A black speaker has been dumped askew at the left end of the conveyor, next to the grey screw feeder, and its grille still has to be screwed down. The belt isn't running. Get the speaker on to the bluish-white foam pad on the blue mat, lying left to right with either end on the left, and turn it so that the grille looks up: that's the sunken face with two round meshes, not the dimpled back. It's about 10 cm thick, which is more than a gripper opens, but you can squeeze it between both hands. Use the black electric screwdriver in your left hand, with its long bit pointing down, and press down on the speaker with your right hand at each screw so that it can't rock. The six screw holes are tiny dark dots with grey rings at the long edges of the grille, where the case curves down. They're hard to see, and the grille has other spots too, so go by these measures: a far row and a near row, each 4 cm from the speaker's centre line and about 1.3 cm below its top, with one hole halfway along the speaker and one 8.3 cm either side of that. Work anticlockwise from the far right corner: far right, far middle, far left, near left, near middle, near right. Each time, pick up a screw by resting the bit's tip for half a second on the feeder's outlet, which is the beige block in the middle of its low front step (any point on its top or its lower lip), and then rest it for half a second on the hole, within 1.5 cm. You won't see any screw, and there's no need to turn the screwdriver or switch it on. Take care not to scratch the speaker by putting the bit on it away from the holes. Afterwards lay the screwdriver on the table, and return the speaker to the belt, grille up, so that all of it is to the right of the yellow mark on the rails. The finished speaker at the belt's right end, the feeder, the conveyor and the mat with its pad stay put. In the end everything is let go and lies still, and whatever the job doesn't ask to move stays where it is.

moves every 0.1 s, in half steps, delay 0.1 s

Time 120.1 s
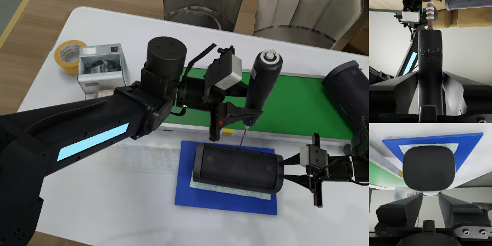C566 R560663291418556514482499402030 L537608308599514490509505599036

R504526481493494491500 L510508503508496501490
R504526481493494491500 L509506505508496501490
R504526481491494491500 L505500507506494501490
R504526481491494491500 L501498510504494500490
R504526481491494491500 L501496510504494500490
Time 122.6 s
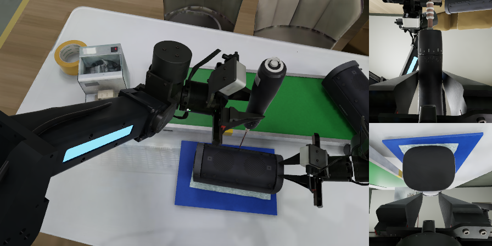C566 R560663291418556514482499402030 L538610307598516490510503599036

R504526481493494491500 L501490510504496498490
R504526481493494491500 L503490510506496497490
R504526481493494491500 L503490510506496497490
R504526481491494491500 L501492510506496497490
R504526481491494491500 L501492508504496498490
R504526481491494491500 L507500505506496499490
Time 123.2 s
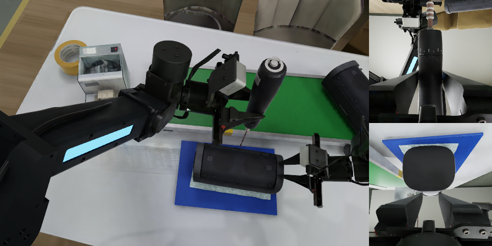C566 R560663291418556514482498402030 L538610307598516490510503599036

R504526481493494489500 L512510501508496501490
R504526481493494489500 L516516496508496503490
R504526481493494489500 L515520494511496505490
R504526481493494489500 L510520499507496505490
R504526481493494489500 L504522504505496506490
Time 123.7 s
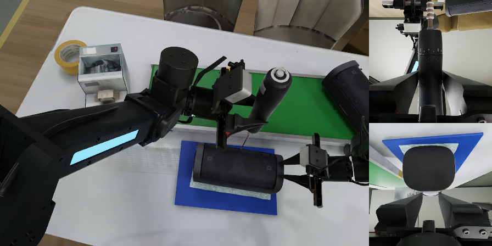C566 R560663291418556514482499402030 L540613305598518490510500599036

R504526481493494491500 L501520506501494506490
R504526481491492491500 L501516508500494504490
R504526481491494491500 L501516508500494504490
R504526481493494489500 L499518508498494504490
R504526481493494489500 L499520508499492506490
